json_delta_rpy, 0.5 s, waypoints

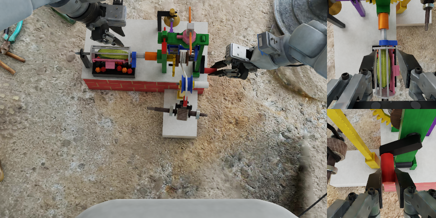R 486 -130 193, 3 70 -71, 100 -5 0, 16. L 527 118 323, 0 -40 -92, -100 5 -2, 27. Camera 104 12 1201, 26 0 -97, -1 -100 0

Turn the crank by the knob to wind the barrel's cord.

{"right": {"position": {"x": 20.7, "y": 0.0, "z": -11.8}, "rotation": {"roll": 0.0, "pitch": -0.3, "yaw": -0.4}, "grip": 0.11}, "left": {"position": {"x": 0.1, "y": 0.0, "z": 0.0}, "rotation": {"roll": 0.0, "pitch": 0.1, "yaw": 0.0}, "grip": 0.28}}
